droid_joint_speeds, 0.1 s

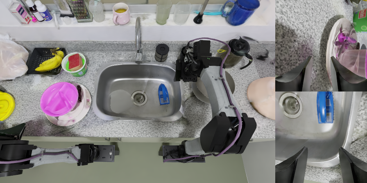R joints -2 93 80 -52 -11 0, 355 -214 322, 41 17 -89, 3 -98 -17, 50. L joints 95 115 71 -33 66 18, 121 595 245, 91 17 -39, 42 -47 77, 28. Camera 3 -2 978, 40 1 -92, 1 -100 -1

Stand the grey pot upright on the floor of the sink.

[-0.20, 0.08, 0.14, 0.03, 0.34, -0.23, 0.42, 0.00, 0.00, 0.00, 0.00, 0.00, 0.00, 0.66]
